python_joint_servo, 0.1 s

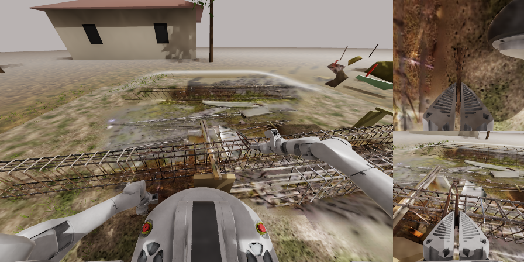R joints -57 -56 4 -108 52 -51 7, 583 -366 416, 69 20 -70, 28 -96 0, 12. L joints 45 46 47 -82 27 40 -50, 288 381 70, -3 12 -99, -97 -26 0, 11. Base. Camera 41 25 985, 78 1 -62, 0 -100 -1
right.servo_j([-0.991, -0.983, 0.078, -1.877, 0.907, -0.883, 0.118])
right.gripper.move(0.012)
left.servo_j([0.790, 0.805, 0.823, -1.425, 0.466, 0.690, -0.881])
left.gripper.move(0.011)
base.move(0.000, 0.000, 0.000)

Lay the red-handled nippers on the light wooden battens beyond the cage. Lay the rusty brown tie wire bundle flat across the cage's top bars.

right.gripper.move(0.000)
left.servo_j([0.821, 0.892, 0.792, -1.590, 0.469, 0.764, -0.948])
left.gripper.move(0.000)
